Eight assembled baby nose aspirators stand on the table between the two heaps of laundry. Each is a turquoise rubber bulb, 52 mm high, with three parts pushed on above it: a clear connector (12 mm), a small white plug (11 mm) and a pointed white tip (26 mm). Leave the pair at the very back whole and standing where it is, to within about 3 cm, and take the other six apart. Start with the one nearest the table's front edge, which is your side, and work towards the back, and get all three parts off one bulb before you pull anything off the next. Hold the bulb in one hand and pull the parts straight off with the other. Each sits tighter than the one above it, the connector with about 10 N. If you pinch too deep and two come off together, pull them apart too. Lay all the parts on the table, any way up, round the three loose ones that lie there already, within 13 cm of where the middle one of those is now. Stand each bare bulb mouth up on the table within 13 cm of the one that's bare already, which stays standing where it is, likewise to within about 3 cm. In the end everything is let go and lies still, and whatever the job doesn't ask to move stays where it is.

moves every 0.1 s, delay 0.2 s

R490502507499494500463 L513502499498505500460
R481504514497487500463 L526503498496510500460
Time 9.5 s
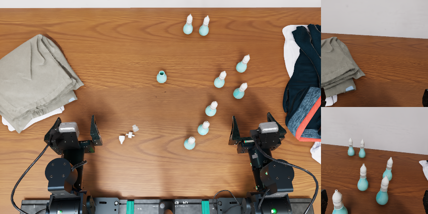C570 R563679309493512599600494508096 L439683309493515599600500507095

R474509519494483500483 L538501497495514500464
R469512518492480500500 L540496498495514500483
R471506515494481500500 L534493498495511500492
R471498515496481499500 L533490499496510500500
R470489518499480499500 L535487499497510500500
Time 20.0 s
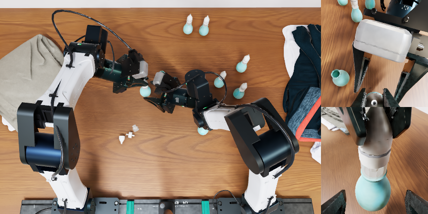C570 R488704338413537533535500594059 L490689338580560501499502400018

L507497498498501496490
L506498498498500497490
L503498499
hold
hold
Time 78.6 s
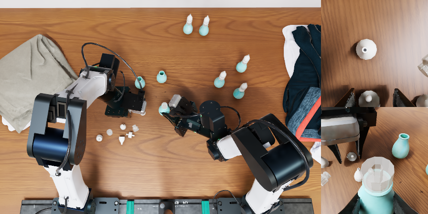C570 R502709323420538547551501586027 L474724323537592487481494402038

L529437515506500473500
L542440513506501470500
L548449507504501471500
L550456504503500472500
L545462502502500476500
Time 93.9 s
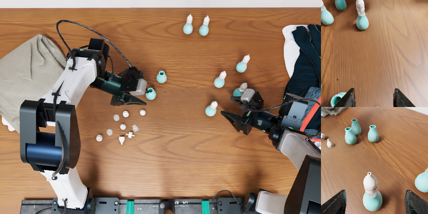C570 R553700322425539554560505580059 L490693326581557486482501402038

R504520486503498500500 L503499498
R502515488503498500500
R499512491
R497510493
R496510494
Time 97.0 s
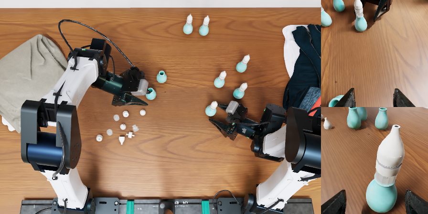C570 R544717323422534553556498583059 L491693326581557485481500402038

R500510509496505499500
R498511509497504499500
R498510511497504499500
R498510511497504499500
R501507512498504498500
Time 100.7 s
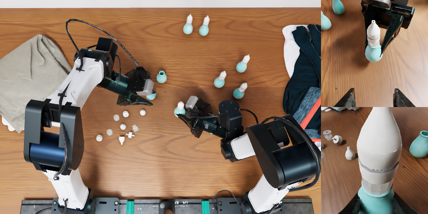C570 R512710323420539547551502586027 L497693326580558484480501402038

R482495505 L511497491
R486494506502502501490 L510495492
R488493506 L509494492
R489493506 L508493493
R490493504 L506494493
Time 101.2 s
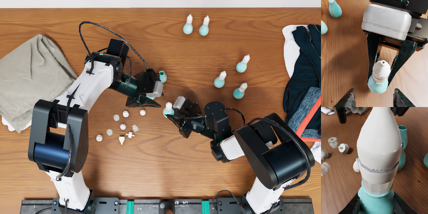C570 R505710322421539547551502586027 L502695325580558483480499402038

R493494504 L505494493
R496494504 L506494493
R497494505 L506494493
R497494504 L503494494
R497494504 L500494494
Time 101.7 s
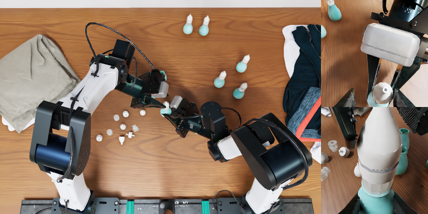C570 R503710323421539547552502586027 L506694324580557483480499402038

R497494504 L498494495
R497495503 L498494495
R498496502 L498495496
R499498501 L498495496
L498495497
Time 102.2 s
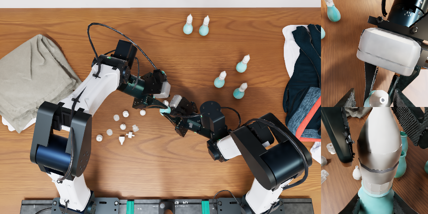C570 R502709323421538548552501585027 L506694323580557483481498402038

L499497498
hold
hold
hold
hold
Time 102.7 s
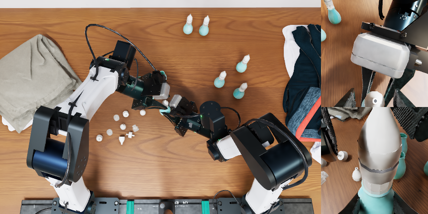C570 R502709324421537548552500585027 L506693323581557484481499402038

hold
L500501500501499500471
L500501500501500500471
L499500499500500501487
L500500500500500501493
L499495501500500500493
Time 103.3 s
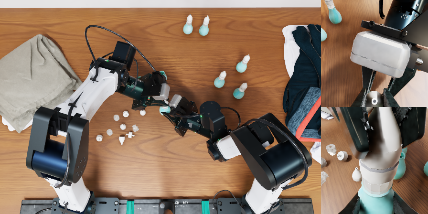C570 R502709324421537548552500585027 L506693323581557485482500402018

L499491501500500500493
L499485501
L499479503
R502500501 L499475505
R502501501 L498472507504500498490
R502501501 L491478509504500499490
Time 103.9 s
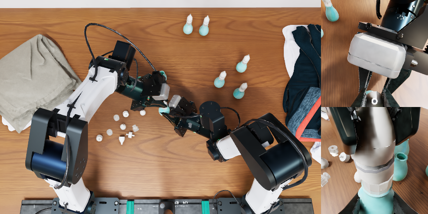C570 R501708323420537547551500586027 L505691321579559483482496402018

R502501500 L485486512505501501490
L476504515507501504490
L471519518508501508490
L474524515506501508490
L475533512504501510490
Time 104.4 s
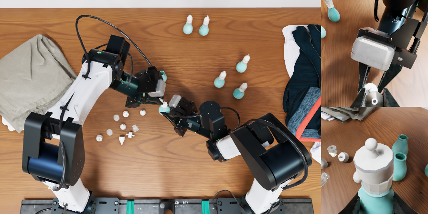C570 R502708323420537548552500586027 L500687323577562485482499402018

L474542510502501511490
L472548508501501512490
L471553507500500513490
L472553506500500513490
L473551505500500513490
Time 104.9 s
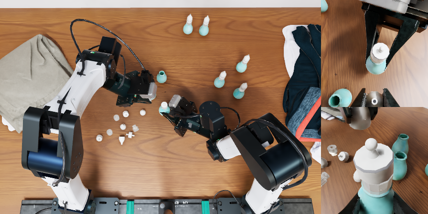C570 R502709323420537548552500586027 L491699326568572489482502402018

L479539503499501510490
L482536501499501509490
L485534502499501507490
L486534500498500507490
L487532499498500506490
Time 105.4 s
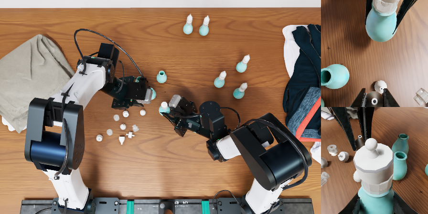C570 R502709323421537548552500586027 L485711328559580491481503402018

L488528499498500506490
L490522499497500504490
L491521498497500503490
L493521498497500502490
L494522498497500502490
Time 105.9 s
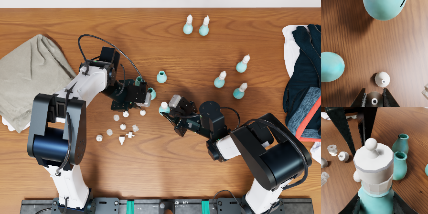C570 R502709323421537548552500586027 L483717328554584492481502402018

L494523497497500502490
L494523497497500502490
L495520496497500502490
L495517496496500501490
L496514496496500501490
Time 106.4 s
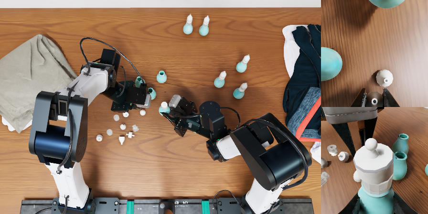C570 R502709323421537548552500586027 L482720329553585492481503402018

L496513497497500501490
L496512497497500500490
L496512497497500500490
L497511498
L497506499
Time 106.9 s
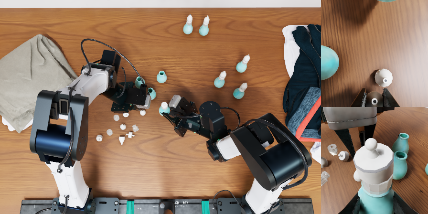C570 R502709323421537548552501586027 L482722328552585491481501402018

L498502500
hold
hold
hold
hold
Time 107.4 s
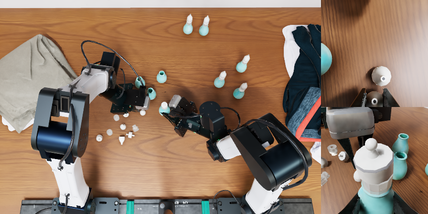C570 R502709323421537548552500586027 L481724328552585490481500402018

L500500500500499500522
L500500500500499500522
L500500500499500500515
hold
hold
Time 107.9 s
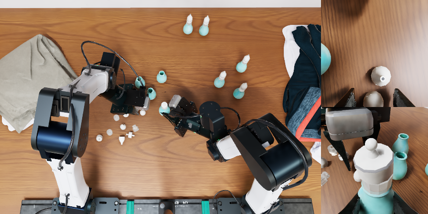C570 R502709323421537548552500586027 L481724328552585490481500402038

L501498502
L499488503501500498500
L496478503500500497500
L499460504501500491500
L505444508504500486500
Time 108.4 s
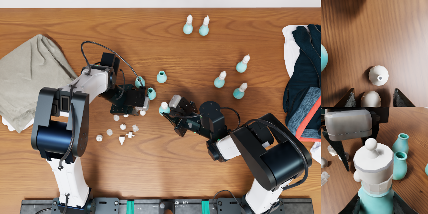C570 R502709323421537548552500586027 L480724326552584487482496402038

L520435507506501481500
L532431505507501478500
L541441500506501478500
L543451497504501480500
L543460494502501483500
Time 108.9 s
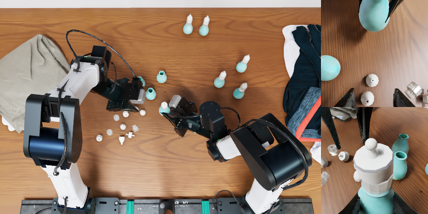C570 R502709323421537548552500586027 L484707326567573487483498402038

L531470495501500488500
L526477495500500490500
L524482494500500491500
L525485492500500492500
L522486489499500493500
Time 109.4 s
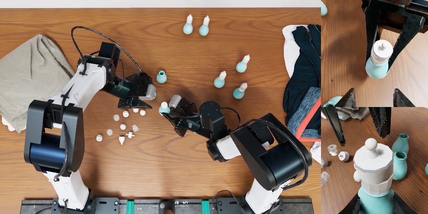C570 R502709323421537548552500586026 L496699326577562487482503402038

L519486489498500495500
L513486491499500496500
L512487493
L512488493
L514488492
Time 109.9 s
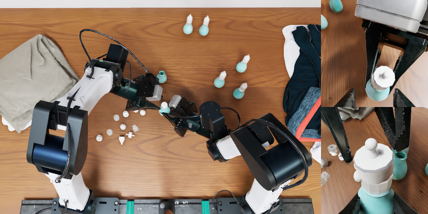C570 R502709323421537548552500586026 L501699325580558487483501402038

L514488491
L512488492
L509489493
L507489493
L506489494
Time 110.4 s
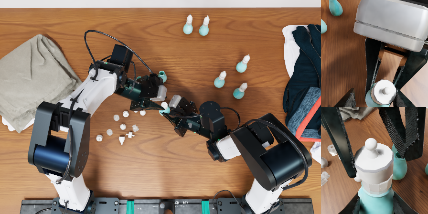C570 R502709323421537548552500586026 L504698324581558487483501402038

L506489494
L505489494
L505489494
L504491496
L503495497
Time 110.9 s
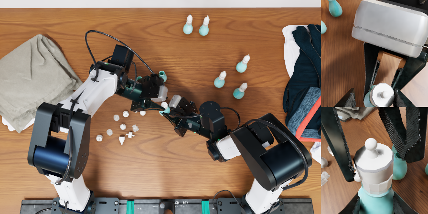C570 R502709323421537548552500586026 L505697323581557487482502402038

L501499498
hold
hold
hold
L500500499500500500471
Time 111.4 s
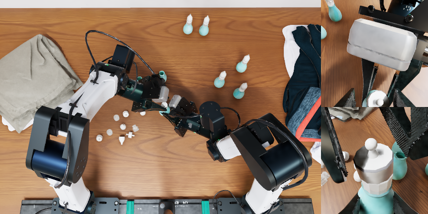C570 R502709323421537548552500586026 L506696323581557487482502402038

L500500499500500500471
L500500499500500500487
L500500500500500500492
L499494500500500500492
L498489500500500500492
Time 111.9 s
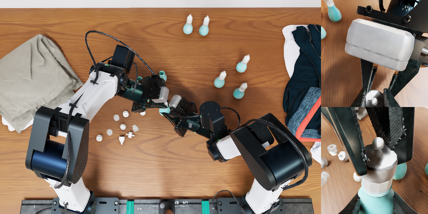C570 R502709323421537548552500585026 L506696322581557487482502402018

L498482501
L498477502
R501502503 L498472505503500498490
R503504504499503499490 L498469506504500497490
R503504504499503499490 L498469508504501497490
R501504501 L496474510504501498490
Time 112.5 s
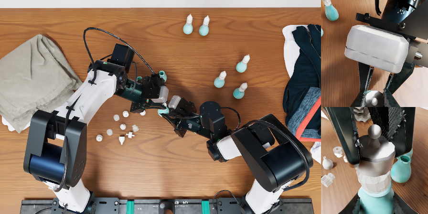C570 R501708323420536547551500586026 L505691320580558485482499402018

R500503500 L487482511505501501490
R499503499 L478488511506502505490
R499503499 L467499510508503509490
R499502499 L460510510511505513490
L463515509510505514490
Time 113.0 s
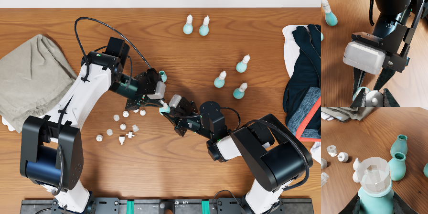C570 R502709323421537548552500585026 L500684319578559483481496402018

L462519507510506515490
L460522505509506517490
L459523504508506517490
L457527500507506518490
L456531496506506519490
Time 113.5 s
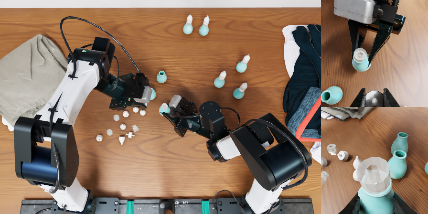C570 R502709323421538548552501585026 L487690320567573485477501403018

R499498500 L457530494505506518490
L456530496505506519490
L455530497506506519490
L457530497506506519490
L457531495505506519490
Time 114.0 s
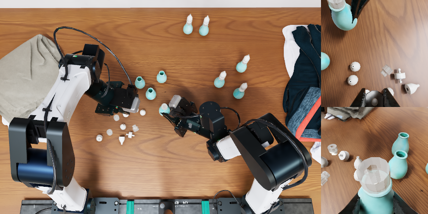C570 R502709323421537548552501585026 L473701318550585486471501404018

L458532495505506519490
L459531495504506519490
L464529495504506517490
L469525496503505515490
L474521496502504513490
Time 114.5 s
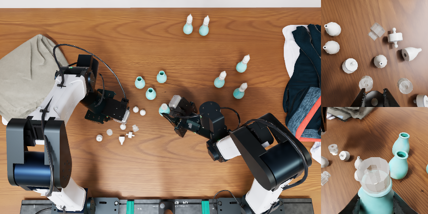C570 R502709323420537548552501586026 L461713316532594490466502406018

L477517497502503511490
L480515498501502510490
L483510498500502508490
L486509499500502506490
L488511499500501505490
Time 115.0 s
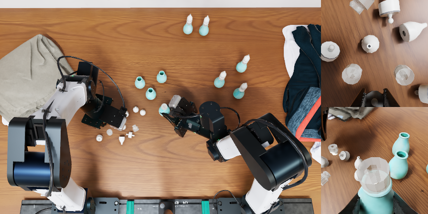C570 R502709323420537548552501586026 L456719315522597492462501407018

L489513499500501505490
L490514498499501505490
L490514497498501505490
L491512496497501505490
L492511496497501504490
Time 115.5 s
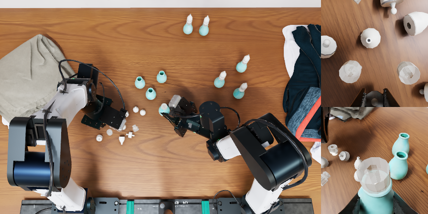C570 R502709323420537548552501586026 L455721316520598495462503408018

L492510496497501504490
L492510496497501504490
L492510496497501504490
L492509496497500503490
L493508496497501503490
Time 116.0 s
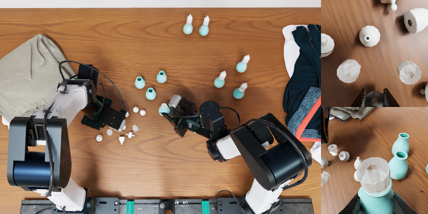C570 R502709323420537548552501586026 L455722316519598496462503408018

L496506497498501502490
L497503499
L498501500
hold
hold
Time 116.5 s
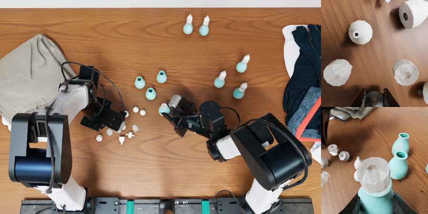C570 R502709323420537548552501586026 L453724315516598493460500408018

hold
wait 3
L500500500500500500521
L500499501500500500521
L500499501500500500514
L500500501
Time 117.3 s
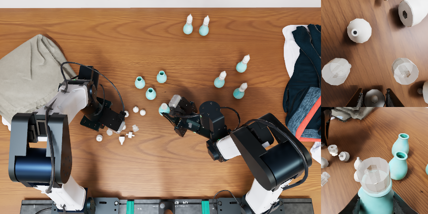C570 R502709323420537548552501586026 L453724315516598493461500408038

L500499501
hold
L498488502499499497500
L496477504499498495500
L508466510498497489500
L521460517499497484500
L535462520500496480500
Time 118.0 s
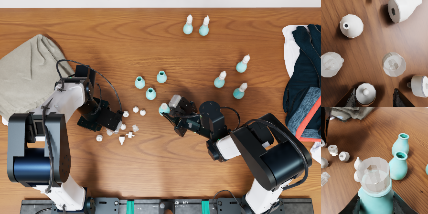C570 R502709323420537548552501586026 L451720313519597487463495407038

L542468519499495478500
L541477513497495480500
L545479510496495480500
L550478510495495479500
L546479509496495481500
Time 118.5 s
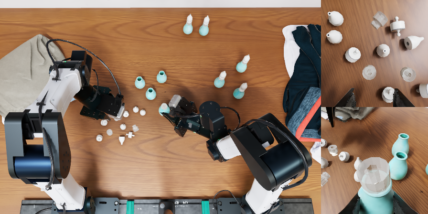C570 R502709323420537548552501586026 L462710319540591486467500406038

L547479509495494480500
L550479508495493479500
L546480507495494480500
L549480506495494479500
L550480508495494478500
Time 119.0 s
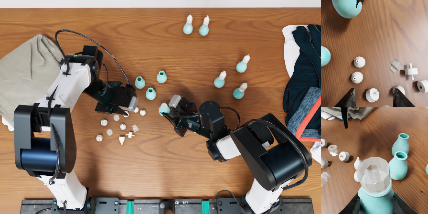C570 R502709323420537548552501586026 L478705321559579484472502404038

L547481506495495480500
L543483501494495482500
L538485499494495484500
L534488494493496485500
L529491489491497487500
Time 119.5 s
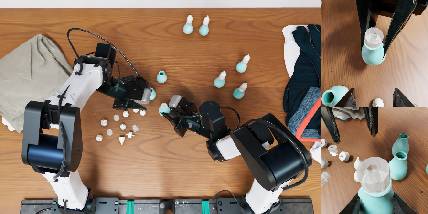C570 R502709323420537548552501586026 L493701326575565489478508403038

L524492489492498489500
L521492490493499492500
L519492490494499495500
L518493490495500496500
L516494490496500497500
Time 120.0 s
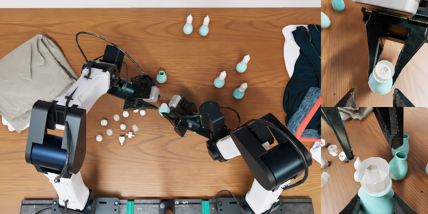C570 R502709323420537548552501586026 L500700325581557488482506402038

L515493490497500497500
L513493491497500497500
L511492491497500497500
L509491492498501497500
L507490492498501497500
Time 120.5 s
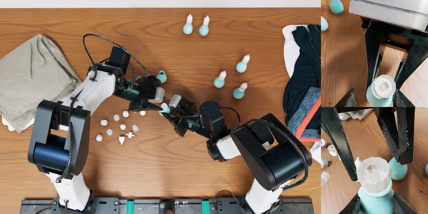C570 R502709323420537548552501586026 L503701325581557488483504402038

L507490493499501497500
L507490493499501497500
L507490492499501497500
L506491494
L504492496
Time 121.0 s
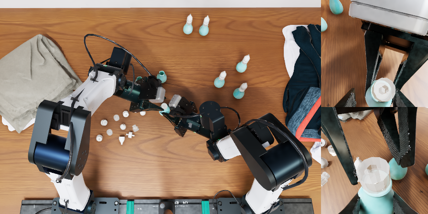C570 R502709323420537548552501586026 L504701324582556487482503402038

L502495499
L501498500
hold
hold
hold
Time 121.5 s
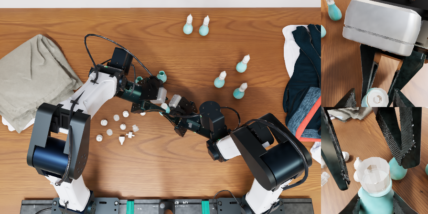C570 R502709323420537548552501586026 L505698323583554487482503402038

L500500499500500500472
L500500499500500500472
L500500500500500500486
R499500498 L499500500500500501491
R500507497499499498490 L498495501501500502491
R502513496497499496490 L497489501502500503491
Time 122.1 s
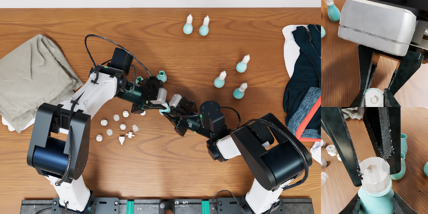C570 R502709324421537548552501585026 L505698322583554486482503402019

R504518496497499494490 L496480503503500504490
R506522496496500492490 L496472505505500504490
R509524499496503492490 L497464508507500502490
R512527499495505492490 L498461510508500501490
R514529499494507492490 L499462510508501500490
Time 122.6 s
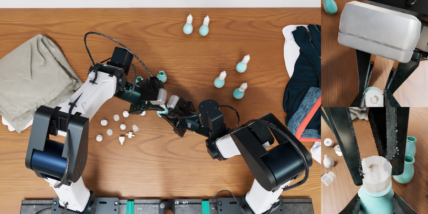C570 R500708322418538543546500589026 L503696321578560486483499402019

R511523498495505494490 L499477510507501500490
R510522497495503494490 L497487508505500501490
R509520496495503495490 L495489507504500502490
R508517497497502496490 L495486508505500503490
R508516497497502496490 L496485510506500502490
